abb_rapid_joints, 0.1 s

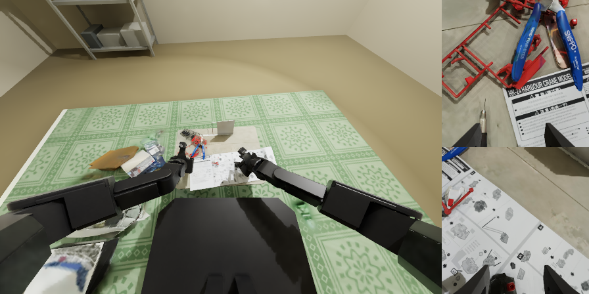R joints -16 31 63 -89 -27 -6 21, 479 -67 58, 55 52 -65, 74 -67 9, 41. L joints 22 -40 -74 99 58 51 -22, 478 197 55, 59 -6 -81, -14 -99 -3, 47. Torso joints 276. Base. Camera 218 26 645, 50 0 -86, -1 -100 0
T_ROB_R: MoveAbsJ [-16.3,31.4,63.0,-88.9,-27.4,-6.5,21.5], vmax, fine, tool0;
T_ROB_R: g_MoveTo 40.8;
T_ROB_L: MoveAbsJ [22.0,-39.5,-74.3,99.1,58.0,50.9,-22.5], vmax, fine, tool0;
T_ROB_L: g_MoveTo 47.0;
Set_torso [276.1];
Set_base [0.0,0.0,0.0];

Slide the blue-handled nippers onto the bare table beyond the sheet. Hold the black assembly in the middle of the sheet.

T_ROB_R: MoveAbsJ [-16.3,31.4,63.1,-88.9,-27.6,-6.6,21.4], vmax, fine, tool0;
T_ROB_R: g_MoveTo 42.2;
T_ROB_L: MoveAbsJ [22.5,-39.5,-74.5,99.1,57.6,51.0,-22.5], vmax, fine, tool0;
T_ROB_L: g_MoveTo 47.8;
